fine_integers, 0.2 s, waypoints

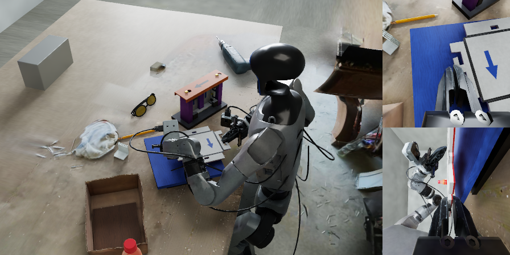R 163 -49 88, 43 90 -1, 0 -1 -100, 5. L 304 71 100, 32 -63 -71, -88 -47 2, 0. Camera -112 938 1047, 28 -70 -66, -93 -38 0
16347,-4877,8831,-15491,3528,-3517,501,30378,7143,10036,22121,-13205,8960,0

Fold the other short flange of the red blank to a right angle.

17036,-6814,9925,-15478,1753,-3902,0,30308,9060,12322,21058,-12273,8048,1500
